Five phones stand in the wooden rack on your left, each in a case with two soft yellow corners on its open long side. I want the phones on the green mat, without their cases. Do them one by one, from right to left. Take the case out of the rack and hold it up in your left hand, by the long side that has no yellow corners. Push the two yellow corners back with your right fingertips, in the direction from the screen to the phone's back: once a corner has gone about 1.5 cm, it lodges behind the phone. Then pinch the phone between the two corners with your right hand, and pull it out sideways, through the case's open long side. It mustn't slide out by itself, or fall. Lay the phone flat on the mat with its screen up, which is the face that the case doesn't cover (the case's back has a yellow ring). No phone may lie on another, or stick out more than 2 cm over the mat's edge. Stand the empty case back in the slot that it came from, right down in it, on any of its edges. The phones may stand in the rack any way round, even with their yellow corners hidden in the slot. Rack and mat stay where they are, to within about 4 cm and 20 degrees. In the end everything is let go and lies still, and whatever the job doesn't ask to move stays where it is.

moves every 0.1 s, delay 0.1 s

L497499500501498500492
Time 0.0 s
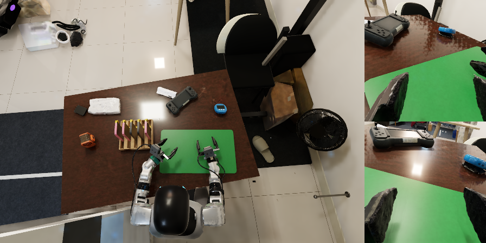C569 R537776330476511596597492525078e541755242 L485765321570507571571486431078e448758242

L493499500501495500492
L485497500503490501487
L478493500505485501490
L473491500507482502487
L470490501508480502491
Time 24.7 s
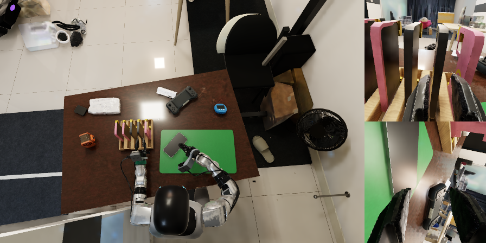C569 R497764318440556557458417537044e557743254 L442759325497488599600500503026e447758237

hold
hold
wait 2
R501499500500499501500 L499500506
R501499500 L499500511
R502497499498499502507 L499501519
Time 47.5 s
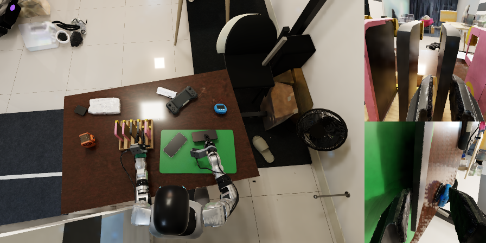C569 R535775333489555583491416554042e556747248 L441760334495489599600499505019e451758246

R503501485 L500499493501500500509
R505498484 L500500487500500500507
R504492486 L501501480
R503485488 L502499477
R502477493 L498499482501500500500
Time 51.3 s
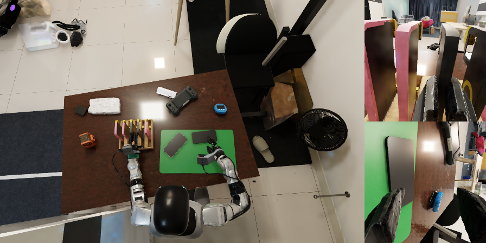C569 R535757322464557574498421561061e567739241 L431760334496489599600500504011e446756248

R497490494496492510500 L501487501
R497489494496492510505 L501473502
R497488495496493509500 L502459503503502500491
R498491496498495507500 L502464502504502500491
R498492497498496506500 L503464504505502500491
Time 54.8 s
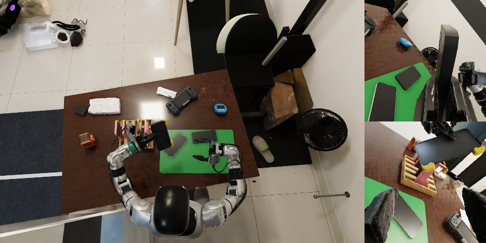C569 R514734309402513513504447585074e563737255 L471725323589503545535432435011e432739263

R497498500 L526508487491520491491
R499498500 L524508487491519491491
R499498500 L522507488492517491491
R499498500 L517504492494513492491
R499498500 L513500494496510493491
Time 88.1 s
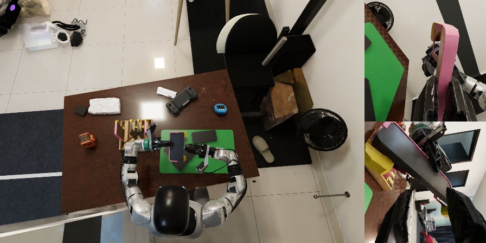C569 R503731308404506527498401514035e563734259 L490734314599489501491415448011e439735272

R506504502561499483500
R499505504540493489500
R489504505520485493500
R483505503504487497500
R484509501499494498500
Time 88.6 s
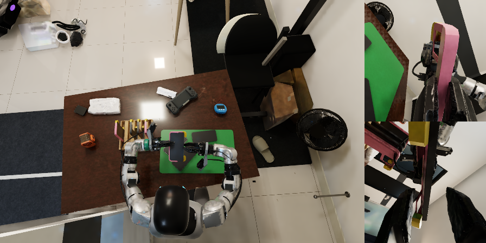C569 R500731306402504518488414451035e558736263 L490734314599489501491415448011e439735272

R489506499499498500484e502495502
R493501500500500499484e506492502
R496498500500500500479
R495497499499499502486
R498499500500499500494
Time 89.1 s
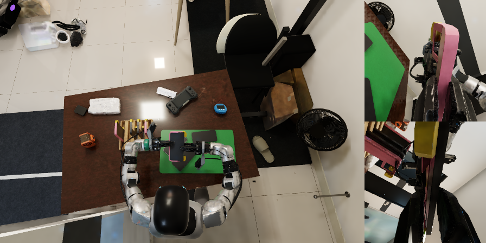C569 R497733306401505515488413451010e558734265 L490735315599489501492415448011e439735272

L500498499
L500498499
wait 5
R503500500
R506500500
R512500499
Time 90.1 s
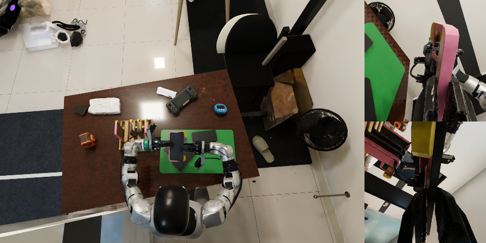C569 R497732306401505514489413451008e558733265 L490735315599489501491415448011e439735272

R517500500
R523500500
R526501499e517485493
R531501499e519482491
R534501498
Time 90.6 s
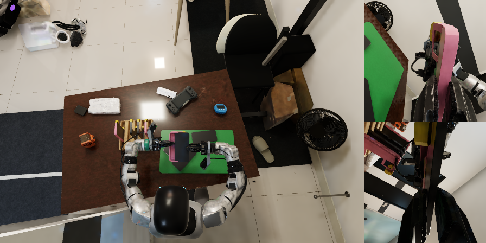C569 R505732305401505513489414451008e563729263 L490734314599489501490415448011e439735272

R537500498499501501492
R542499497500501500492
R532499498500501500493
R519500499500502500493 L497501502501497502491
R508497499500501502493e505489497 L495501503502495502491
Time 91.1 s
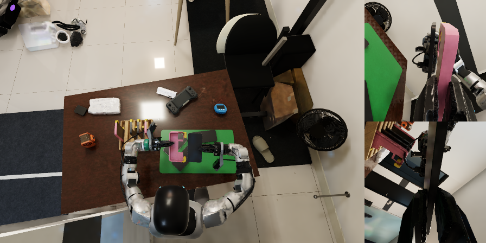C569 R519733304401508515486413452008e568723260 L490733314599487501490415448011e439736271

R510499500498504502493e507489494 L490498505505489502491
R511500501497507503493 L486497506507485503491
R513503501495510503493 L483493508509482503491
R515502501495511502493 L481490509510481503491e488510481
R516500502496512503493 L480490509510480503491e489510481
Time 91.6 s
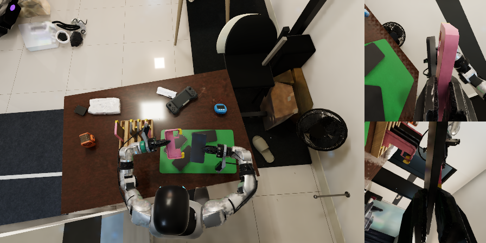C569 R524736305403510524481411459008e571721257 L484731317598490518503421439011e436740266

R516499503496512503493 L481490509510480503491
R515499504496512502493 L481489510510479502491
R515499504496512502493 L480490510510479503491
R513501504496512502493 L479490510510479503491
R512501504496512502493 L479491510510479503491
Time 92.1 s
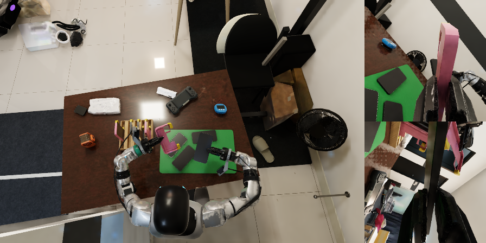C569 R530741306409514540474407473008e573721251 L475726320589489545526432432011e434744258

R511501505496512502493 L479492510510479503491
R511501505496513502493 L478493510510478503491
R510501506496513502493 L477495511509478504491
R510500506497513502493 L477495510509478504491
R510500506497513502493 L477495510509478504491
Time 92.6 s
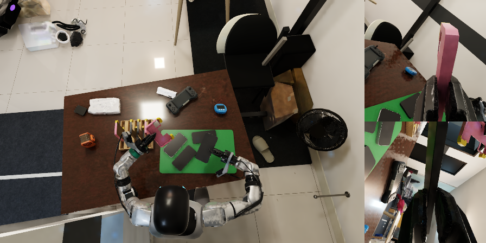C569 R535746308419520554470405489008e575722246 L466721323572481567548444433011e435749253

R511501506497513502493 L478496510509478504491
R511501507497513501493 L478496510508477505491
R511501507497513501493 L477496510508477505491
R511501506496513501493 L477497509508478505491
R511501506496513501493 L476498509508478505491
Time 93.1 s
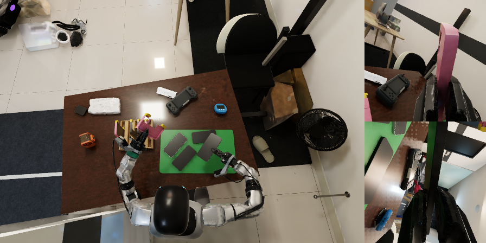C569 R539751310430527567468405505007e576723241 L457715326549472582570456443011e439752250

R511502506496513501493 L473500509508479506491
R512502506497513501493 L471503508508480508491
R512502506497513501493 L466507508508481510491
R511503506497513501493 L462510509507481511491
R511503506496513501493 L459511509507481512491
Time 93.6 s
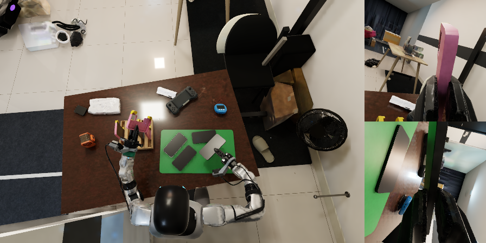C569 R543756312444535576470407520007e576723237 L444713328527460588587470460011e441754250

R511503506496513501493 L459510508507481513491
R511503506496513501493 L460508507508481513491
R511504506496513501493 L461508507508481513491
R511505505496513500493 L466516507504483512491
R511505505496513500493 L472524507499485511491
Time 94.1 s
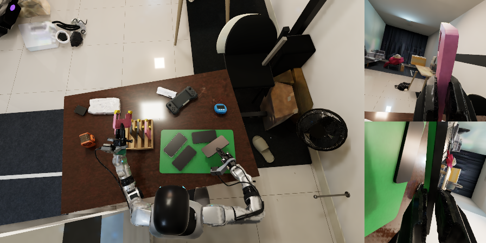C569 R548761313459543581475410536007e576724235 L426714330510451586598488482011e441753252

R511504505497512500493 L484535506492489509491
R511503505497511500493 L493542505487493507491
R509501503498509500493 L500536504488496505491
R509501503498508500493 L503539504486497504491
R508502503498508500493 L505543504484497503491
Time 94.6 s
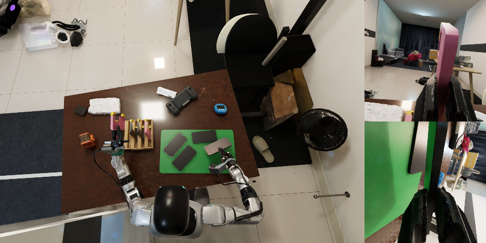C569 R552765315472550582480413546007e575726234 L419725332502458591600495496011e441753252

R508502504498508499493 L504544504484497503491
R506500504499507499493 L505539504486498503491
R505499503500505500493 L504534503488499503491
R504499502501504500493 L505531502489499502491
R504498502501503500493 L504527501490499502491
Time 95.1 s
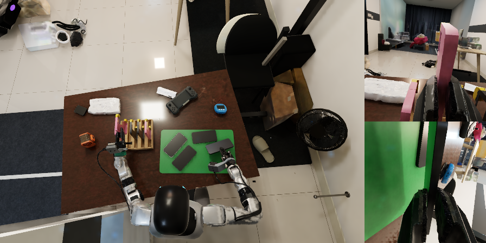C569 R555768316481555581486417553007e575728234 L420739333499475597600497501011e442754249

R503497502 L504523501491499502491
R503497502501502499493 L504520500493499503491
R502497502 L504519500493500503491
R502497502502502500493 L504518500494500503491
R502497502 L504517500494500502491
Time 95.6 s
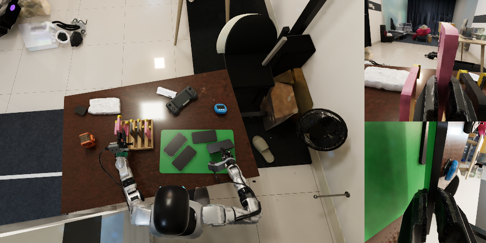C569 R556769316485557581488418555007e574728234 L420744334497482598600497502011e442754249

R502496502502501500493 L503518499494499502491
R502496502 L504515499494500502491
R502496502 L504513499495500502491
R502496502 L504510499496500503491
R502496502 L503507499497500503491
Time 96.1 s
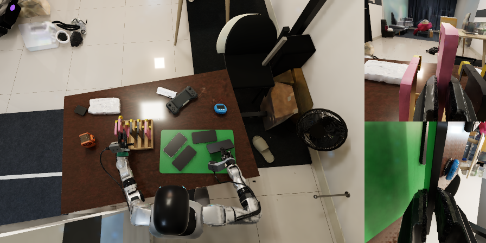C569 R556770316485557581489418556007e574728234 L420747334496486599600497503011e442754248

R502496502 L504507499497501503491
R502497501 L504507499498501503491
R501497501 L503505499
R501498501 L501502499
L501503500
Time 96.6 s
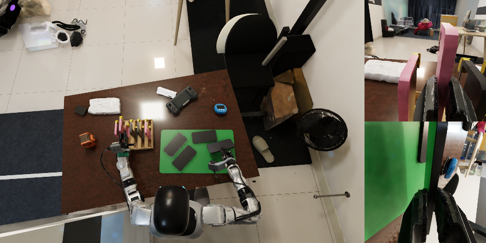C569 R556769316485556582489417554007e574728234 L421748334497487599600499503011e442755248

hold
hold
hold
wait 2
R500506500 L500506500500499499491
R500513500 L500513500500498499491
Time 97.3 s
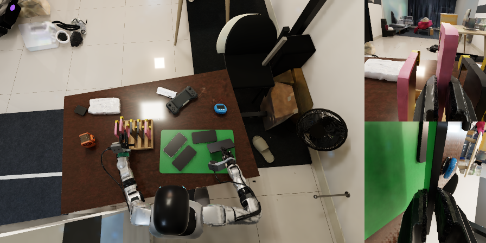C569 R556769316486555582489417554007e574729234 L421749334497488599600499503011e442755248

R499517499 L500518500
R498518497 L500519500
R498513498 L501519500
R498510498 L500517500
R498507499499500500514 L500512500
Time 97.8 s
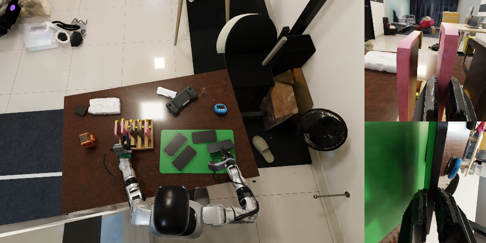C569 R557774317486555583488416554007e573731235 L421757334495489599600499505011e444755250

R497505499 L500509500
R498503497499500500516 L500504500500500500514
R498504494498500500507
R498504492498499501519
R500503492498500501517 L501499501500500500494
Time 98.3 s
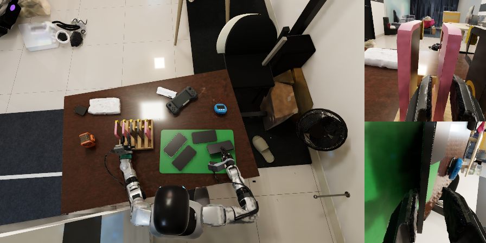C569 R557774316486555583488416553026e573732234 L421760333495488599600499505022e444754251

R502502490499500501511 L501499500
R501502487 L501499499500500499504
R502501485 L501500493500498499509
R501499484 L500501487500496499507
R501491486 L500500481501493500500
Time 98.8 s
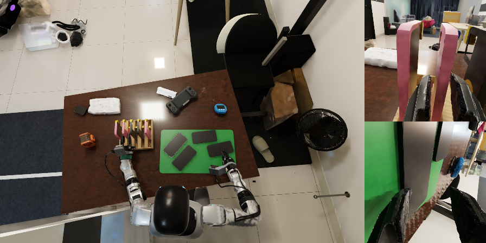C569 R558774311486555583488416553044e574729231 L421760332494489599600499506025e445755249

R501485488 L501498478501491500500
R499477494 L497497482500492501500
R498476497 L493495489500493501500
R498479499 L491497493500495501500
R499489499 L494500495500496500500
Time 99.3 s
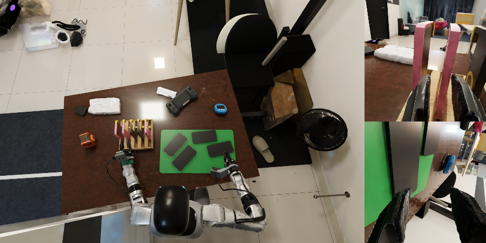C569 R558765308486554583487416553044e576722227 L420760324483488598598499518026e447758241

R500497498 L491502496500497500500
R501503497 L489502498500497500500
R501505496497501500500 L487502499499497500500
R501505496497501500500 L489501499499497500500
R501505496497501500500 L489501499
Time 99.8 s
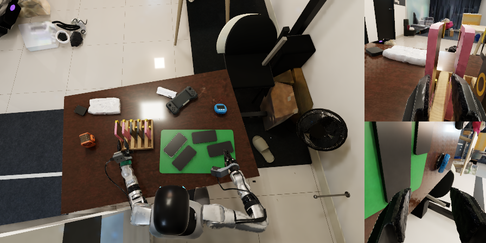C569 R558762308486554583488416552044e577720227 L416760324478488597598500522026e447758242

R500504497 L490501499500497500500
R500503499 L489501499500497500500
R500502499 L491500499
R500502499 L494501499
R500502499 L496500499
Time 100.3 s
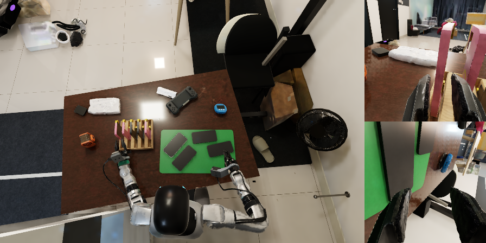C569 R558763308486555582488417554044e577720227 L412760324476489596597501525026e446757243

L498500500
hold
hold
L498500499
hold
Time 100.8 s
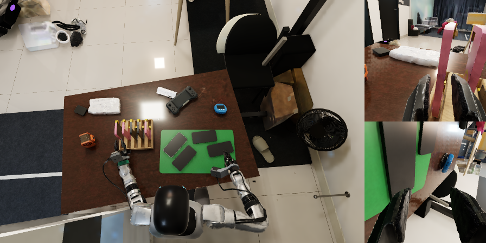C569 R558763308486555582488417554044e577720227 L412760324475489596597501525026e445757243

hold
hold
hold
R499499500500499501500 L500500505500504500500
R498498500 L500500510500509500500
R497496500499498503506 L499500516500515499500
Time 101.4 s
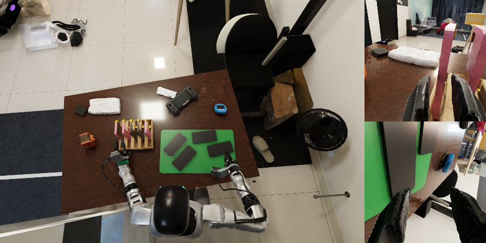C569 R558764308486556582489417555044e577719227 L412760325478488597598501522026e444756245

R496494501499497504506 L500502519499518499500
R495492501498495505507 L499504518499513499500
R494492501497494506500 L499507514498506498500
R492489501497493508505 L500507507498502499474
R491488501497493509500 L500505502499501500474
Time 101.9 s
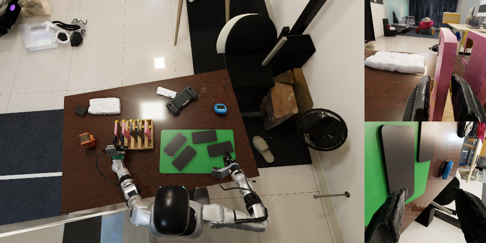C569 R556762307477557579491418557054e577718228 L411759333496488599600500504019e439749256

R491488501497493509505 L501502500500501500488
R491488501497493509500 L501502500499500500491
R491488501497493509505 L501501501499500500491
R491488500497493509500 L501501501499500500491
R491489499496493510505 L502496501
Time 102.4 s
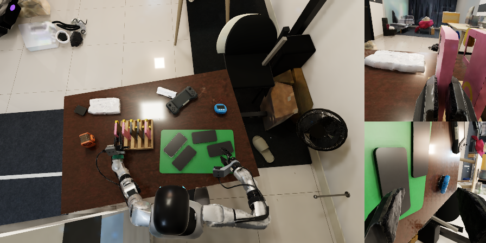C569 R552757308461557573496420560061e578716231 L411759333497488599600500503011e438749257

R491490498496493510500 L501490501
R491489499496493509505 L501475502501501500491
R491490499496493509500 L501462504503502500491
R494493499497495506500 L502464504505502500491
R496494499497496506500 L501461506507504499491
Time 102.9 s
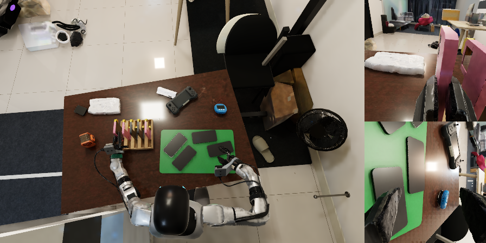C569 R547753308446554565500423564068e578716234 L411754334498490600600499502011e437750252

R495494499497496506500 L499458507507505499491
R494492500498496507500 L497452507509505499491
R494493499497496507507 L499450508510506499491
R495493500497496506507 L498450509511507498491
R495492500498495506500 L497449509511507498491
